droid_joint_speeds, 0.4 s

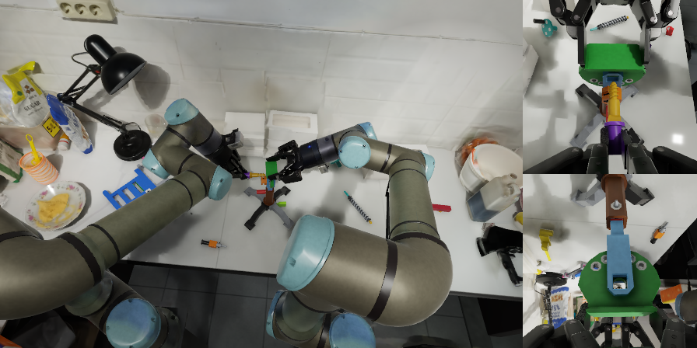R joints 73 -88 110 -79 -37 -129, 459 -47 259, -9 86 -50, -100 -10 1, 64. L joints 60 -93 117 -131 -114 -128, 449 40 234, 2 -49 -87, -100 -9 3, 15. Camera -96 -38 1053, 56 2 -83, 6 -100 2

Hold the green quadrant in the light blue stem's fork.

[0.00, 0.00, 0.00, 0.00, 0.00, 0.00, 0.73, -0.02, 0.01, -0.01, -0.01, 0.00, -0.02, 1.00]
